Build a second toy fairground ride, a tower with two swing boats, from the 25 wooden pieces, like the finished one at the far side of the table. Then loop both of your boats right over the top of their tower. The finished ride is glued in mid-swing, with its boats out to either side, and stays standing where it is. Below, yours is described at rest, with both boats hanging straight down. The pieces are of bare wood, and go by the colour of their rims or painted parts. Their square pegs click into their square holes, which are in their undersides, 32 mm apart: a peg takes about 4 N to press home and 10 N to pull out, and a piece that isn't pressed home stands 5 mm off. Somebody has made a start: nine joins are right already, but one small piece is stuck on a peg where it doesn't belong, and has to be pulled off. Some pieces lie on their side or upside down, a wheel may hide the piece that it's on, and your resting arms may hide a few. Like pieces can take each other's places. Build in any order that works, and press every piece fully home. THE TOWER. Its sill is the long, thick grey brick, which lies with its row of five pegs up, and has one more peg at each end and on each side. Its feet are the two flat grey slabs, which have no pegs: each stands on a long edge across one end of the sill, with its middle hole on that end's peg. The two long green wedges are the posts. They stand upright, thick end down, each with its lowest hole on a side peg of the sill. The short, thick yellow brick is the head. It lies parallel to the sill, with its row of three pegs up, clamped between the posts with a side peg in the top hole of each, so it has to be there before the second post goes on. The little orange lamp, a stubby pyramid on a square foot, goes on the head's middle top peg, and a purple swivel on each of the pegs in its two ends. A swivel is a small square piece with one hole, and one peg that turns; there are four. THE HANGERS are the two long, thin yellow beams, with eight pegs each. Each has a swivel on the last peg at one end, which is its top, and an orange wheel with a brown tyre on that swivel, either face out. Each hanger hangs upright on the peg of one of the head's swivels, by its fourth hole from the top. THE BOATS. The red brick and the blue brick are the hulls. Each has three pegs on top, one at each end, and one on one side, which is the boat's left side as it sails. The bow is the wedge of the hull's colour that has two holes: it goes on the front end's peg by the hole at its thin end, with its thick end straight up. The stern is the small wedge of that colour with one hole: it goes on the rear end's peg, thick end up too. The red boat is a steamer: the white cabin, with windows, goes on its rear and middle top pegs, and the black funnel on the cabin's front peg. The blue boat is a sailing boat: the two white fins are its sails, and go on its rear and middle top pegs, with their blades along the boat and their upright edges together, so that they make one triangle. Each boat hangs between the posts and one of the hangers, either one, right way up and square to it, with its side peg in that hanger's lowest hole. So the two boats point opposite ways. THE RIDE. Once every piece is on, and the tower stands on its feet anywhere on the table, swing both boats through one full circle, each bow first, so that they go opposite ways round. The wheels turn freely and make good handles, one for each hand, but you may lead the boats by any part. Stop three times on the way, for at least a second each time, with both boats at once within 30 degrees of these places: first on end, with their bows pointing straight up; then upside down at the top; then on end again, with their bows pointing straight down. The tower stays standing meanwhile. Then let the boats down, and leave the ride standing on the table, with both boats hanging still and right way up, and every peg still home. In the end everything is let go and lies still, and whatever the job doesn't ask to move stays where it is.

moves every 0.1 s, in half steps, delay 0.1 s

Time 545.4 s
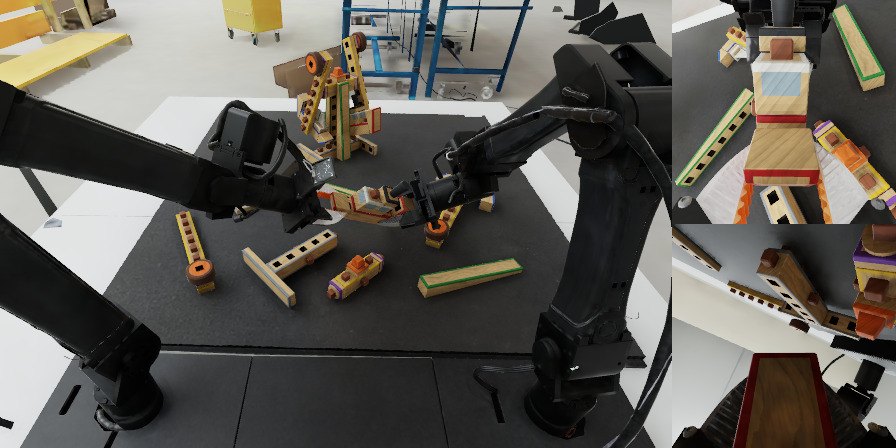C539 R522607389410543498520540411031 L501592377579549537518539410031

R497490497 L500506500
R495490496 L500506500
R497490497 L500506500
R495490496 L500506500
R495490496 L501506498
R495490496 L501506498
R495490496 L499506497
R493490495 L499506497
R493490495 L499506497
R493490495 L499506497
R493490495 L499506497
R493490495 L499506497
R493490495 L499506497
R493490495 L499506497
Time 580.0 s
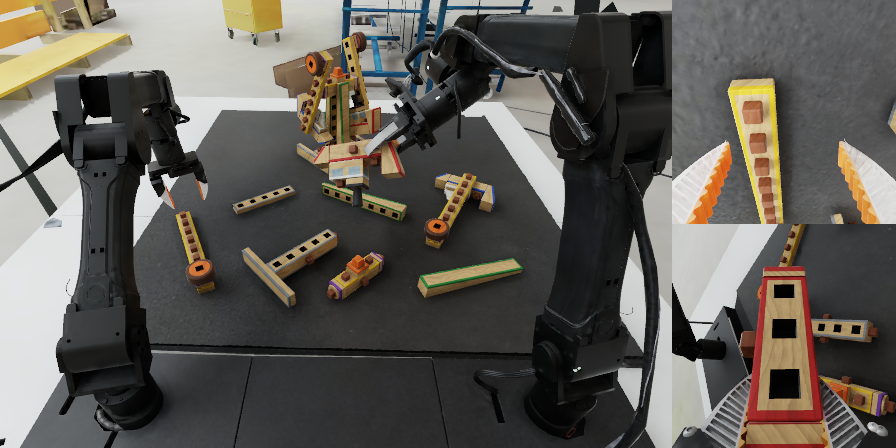C539 R516575391422561488545569557031 L415622419515598489588492546063

R482532457427510506490 L484516451476498501500
R482548463431510506490 L484516451476498501500
R482560468438510506490 L484516451476498501500
R482568469442510506490 L484516451476498501500
R485576466444508506490 L488516454476498501500
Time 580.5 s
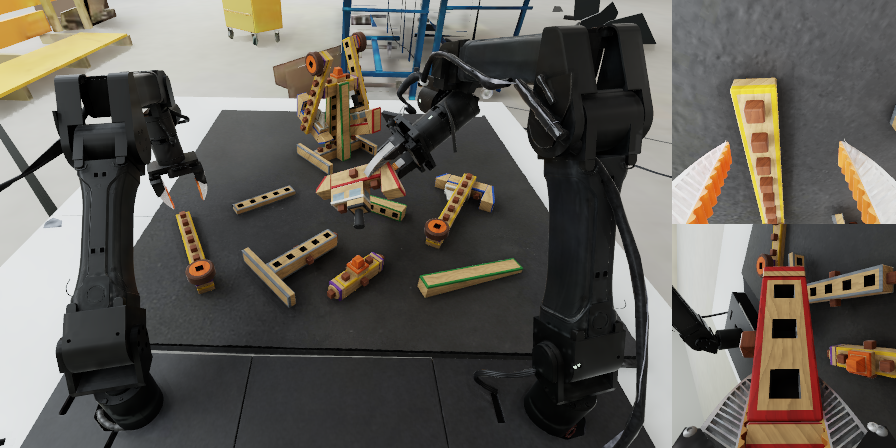C539 R516586387425560472551579533031 L415622419514598488588493547063

R484574468450508507490 L492516460478498500500
R483568472456508509490 L498512471484500498500
R483556476462510509490 L501504481490500498500
R480544479466510510490 L501500485492500499500
R477534476468510511490 L501500487494500500500
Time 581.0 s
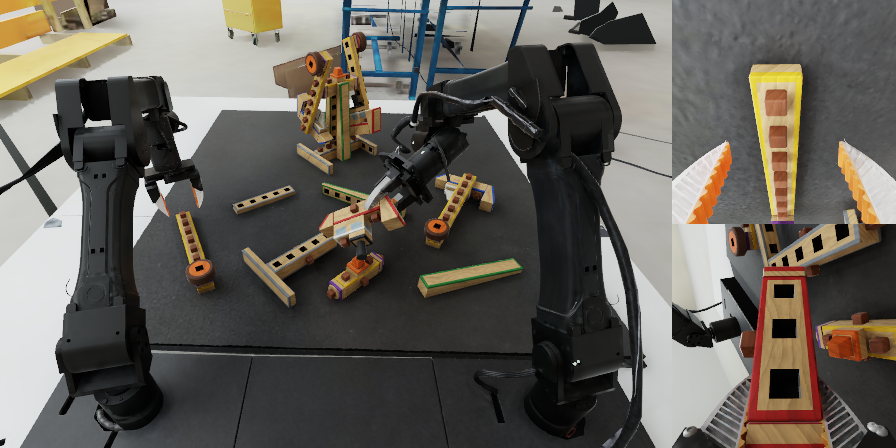C539 R517601383427557461555582517031 L413624415514597481588497548063

R477528476468510511490 L501500487
R477522476470510510490 L500500489
R476518478470510510490 L502500490
R477516481470510510490 L502500490
R477516481470512510490 L502500490
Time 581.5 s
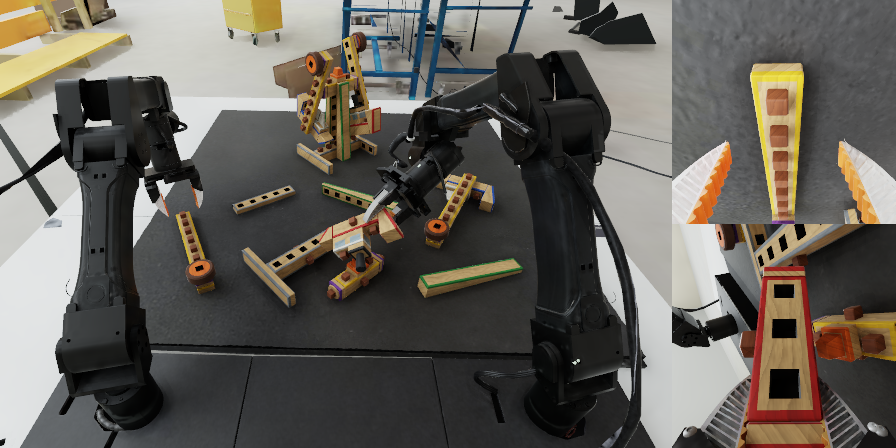C539 R517606381428555458556582512031 L413624415514597481588497547063

R478518479470512510490 L502500490
R478514479471512508490 L502500490
R479508481473510509490 L502500490
R480504484475510510490 L500500494
R480500484477510510490
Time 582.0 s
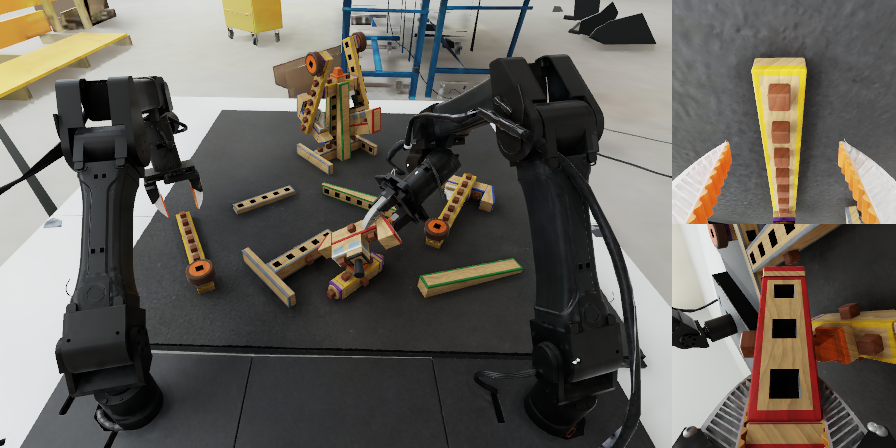C539 R516609380428554456557582509031 L413623414514597479588497548063

R480498484477510510490
R482498485477510510490
R482498485477510510490
R482498485477510510490
R482498485477510510490
R482498485477510510490
R484498485479510509490
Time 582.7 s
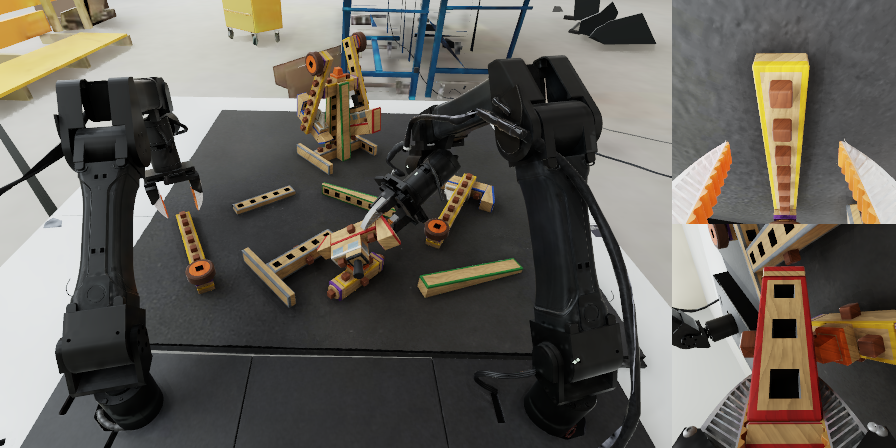C539 R516610380428553456556583507031 L413624413514596478588498548063

R487494491484508509490
R489488496489506506490
R492488499493506506490
R494490500494504504490
R494490500494504504490
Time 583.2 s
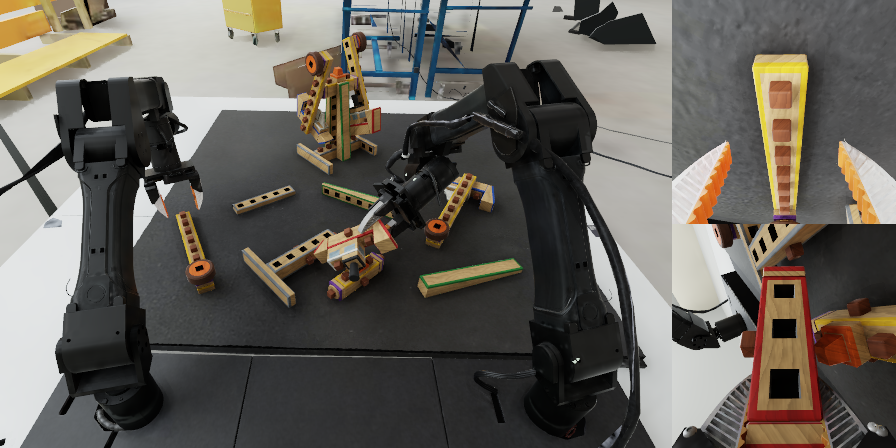C539 R515610378426549454555584501031 L413624414514597478588498548063

R494490500494504504490
R494490500494504504490
R494490500494504504490
R494490500496504505490
R494490500496504505490
R496492499496502505490
R496492499
R496494499
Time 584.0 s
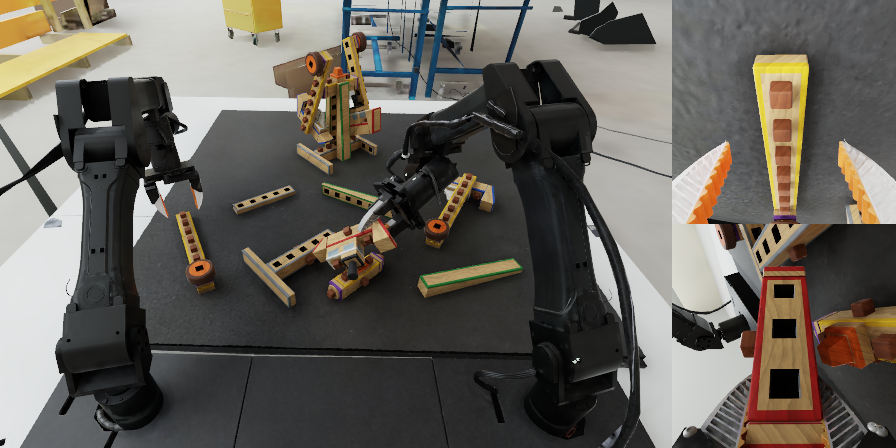C539 R514610379425548455554584500031 L413623414514597478588498548063

R496492499
R496492499
R498492499
R498492499
R498492499 L501506498502500501483
R498492499 L500512496502498501483
R498492499 L500512496502498501490
R498492499 L498512499506498502500
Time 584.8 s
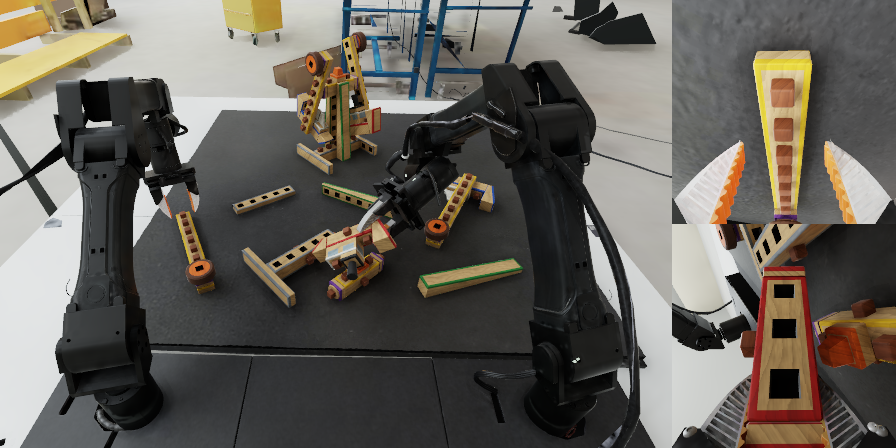C539 R514610379424547455553584499031 L413625412515596476588498548047

R498494499 L498510506511496504500
R500494500 L499510508511496504500
L497500514515498506500
L495486524518498505500
L496480522518498505500
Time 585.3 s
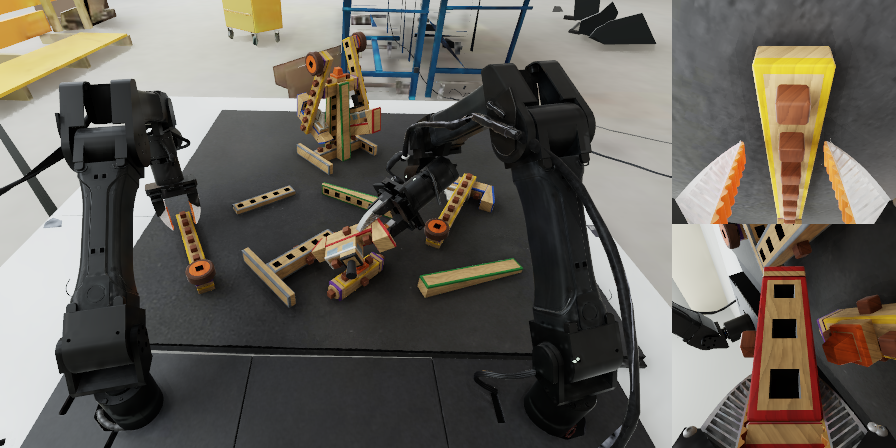C539 R514609378424546454553585497031 L414630409515595473588500548047

L496476522516498504500
L497476520516498504500
L497474518516496504500
L497474518516498504500
L497474518516498504500
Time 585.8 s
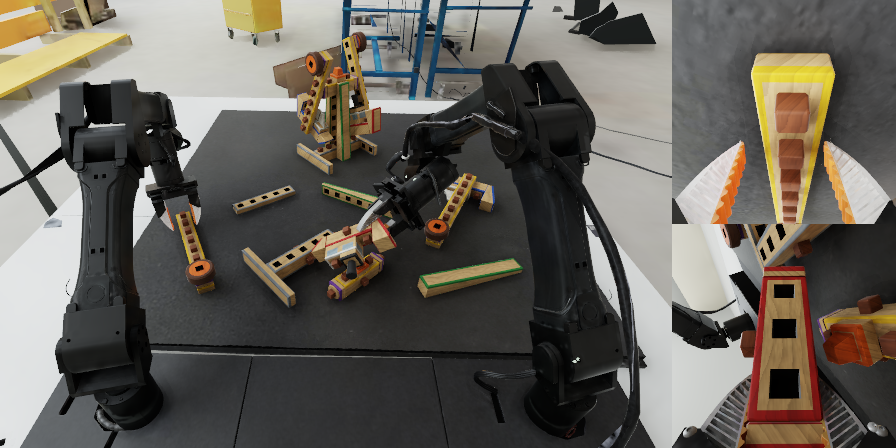C539 R514609378424546454553585497031 L413631410515595473588500548047

L497472518516498504500
L497472518516498504500
L497472518514498503500
L497472518514496503500
L497472518516496504500
L497472518516498504500
L497472518514498503500
L497470518514498503500
L497470518516496504500
L497470518516496504500
L497470518514498503500
L497470518514498503500
L497470518516498504500
L497470518516496504500
L497470518514498503500
L497470518514498503500
L497470518514498503500
L497470518516496504500
L497470518514496503500
L497474518514498503500
